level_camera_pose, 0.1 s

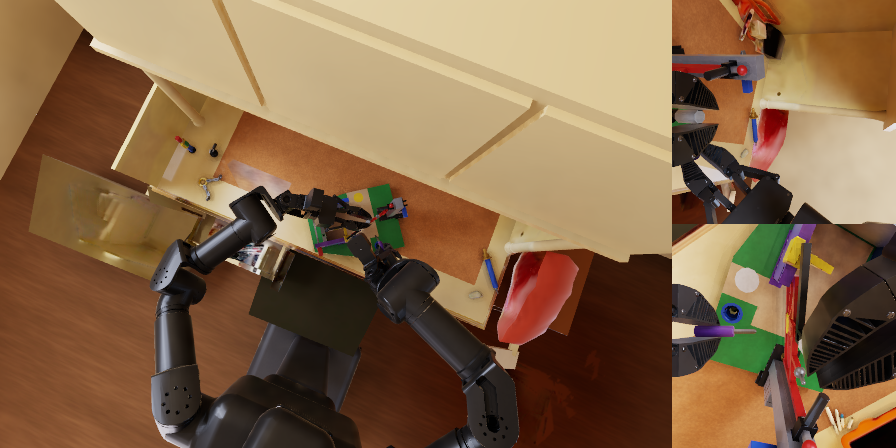R 149 998 38, 15 90 40, 78 -36 52, 10. L 90 933 116, 96 22 -19, -18 -9 -98, 12. Camera 1126, 0 99 12, 100 0 0
R537750260515590540578464552010 L523733279596522481482491402012

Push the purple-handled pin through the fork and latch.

R537749260514590541578464552000 L523734279596522481482492402000
